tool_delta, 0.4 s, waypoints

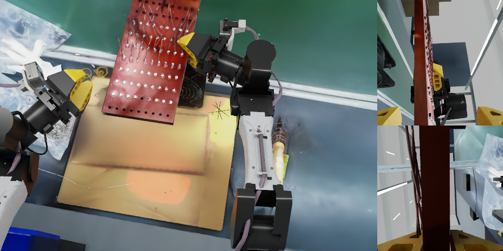R -9 805 462, -88 1 48, -1 100 -4, 13. L -218 783 363, 71 -4 70, -1 -100 -4, 51. Camera 1102, 0 95 32, 100 0 0

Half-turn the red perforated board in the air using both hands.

R500500500500500500487 L469477458506535497501
